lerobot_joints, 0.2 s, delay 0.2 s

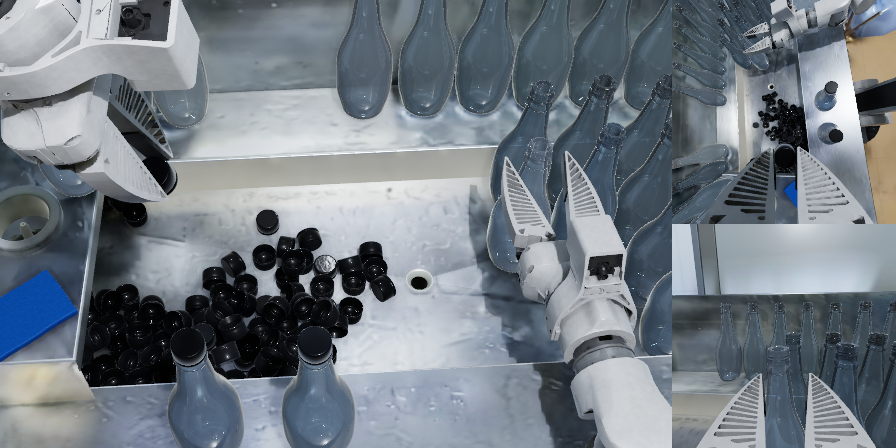R joints -82 -25 -30 -66 28 27 -13, 672 -246 171, 100 5 -7, 5 -100 1, 57. L joints -39 61 114 -129 -42 52 -51, 487 132 420, 23 -22 -95, -96 8 -25, 27. Camera 20 17 981, 59 -3 -81, -6 -100 0
{"right_j1.pos": -81.9, "right_j2.pos": -25.3, "right_j3.pos": -29.6, "right_j4.pos": -65.9, "right_j5.pos": 28.1, "right_j6.pos": 27.4, "right_j7.pos": -12.6, "right_grip.pos": 48, "left_j1.pos": -39.5, "left_j2.pos": 60.9, "left_j3.pos": 114.5, "left_j4.pos": -128.6, "left_j5.pos": -41.6, "left_j6.pos": 51.7, "left_j7.pos": -51.2, "left_grip.pos": 23}

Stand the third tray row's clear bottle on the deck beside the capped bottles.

{"right_j1.pos": -80.9, "right_j2.pos": -24.7, "right_j3.pos": -30.0, "right_j4.pos": -64.8, "right_j5.pos": 27.5, "right_j6.pos": 28.0, "right_j7.pos": -12.4, "right_grip.pos": 0, "left_j1.pos": -39.5, "left_j2.pos": 60.9, "left_j3.pos": 114.5, "left_j4.pos": -128.6, "left_j5.pos": -41.6, "left_j6.pos": 51.7, "left_j7.pos": -51.2, "left_grip.pos": 14}
